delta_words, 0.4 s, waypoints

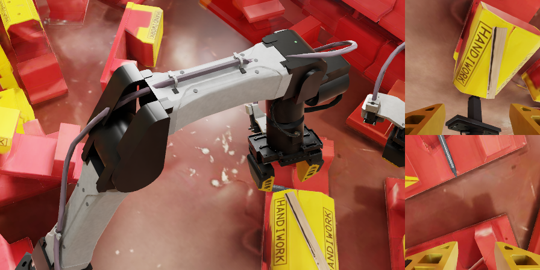R 355 735 484, -22 97 10, 50 2 87, 29. L 136 687 392, 10 96 -27, 96 -2 29, 53. Camera 945, 0 82 58, 100 0 0

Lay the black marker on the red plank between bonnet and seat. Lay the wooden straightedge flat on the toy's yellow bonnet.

R open 1 L left 12 up 6 near 2 tipaway 0 open 1
